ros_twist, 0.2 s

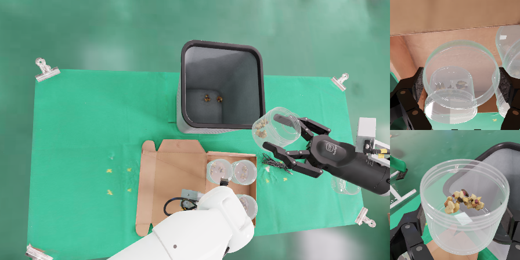R 536 -80 370, 48 82 -31, 76 -56 -31, 80. L 358 -51 68, -6 -29 -95, 98 -22 0, 84. Camera 459 197 850, 16 -22 -96, -6 -98 21

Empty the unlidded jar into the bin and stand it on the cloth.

right_twist: {linear: {x: 0.060, y: 0.063, z: 0.028}, angular: {x: 0.16, y: 0.01, z: -0.14}}
right_gripper: {position: 0.062}
left_twist: {linear: {x: -0.007, y: 0.000, z: -0.039}, angular: {x: 0.00, y: 0.00, z: 0.00}}
left_gripper: {position: 0.072}
